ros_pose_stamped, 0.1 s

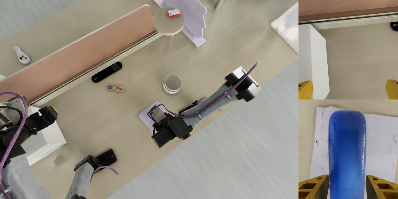R 42 -82 64, 40 14 -90, 31 -95 -1, 38. L 267 341 260, 56 0 -83, 0 -100 0, 78. Camera 2 3 800, 22 -12 -97, -47 -88 1
right_pose: {position: {x: 0.0424, y: -0.0816, z: 0.0636}, orientation: {x: -0.964, y: -0.150, z: -0.215, w: 0.040}}
right_gripper: {position: 0.0382}
left_pose: {position: {x: 0.2673, y: 0.3408, z: 0.2596}, orientation: {x: 0.956, y: 0.001, z: 0.293, w: 0.001}}
left_gripper: {position: 0.0784}

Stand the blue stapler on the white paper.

right_pose: {position: {x: 0.0410, y: -0.0825, z: 0.0443}, orientation: {x: -0.960, y: -0.148, z: -0.235, w: 0.030}}
right_gripper: {position: 0.0318}
left_pose: {position: {x: 0.2671, y: 0.3410, z: 0.2595}, orientation: {x: 0.956, y: 0.001, z: 0.293, w: 0.000}}
left_gripper: {position: 0.0787}
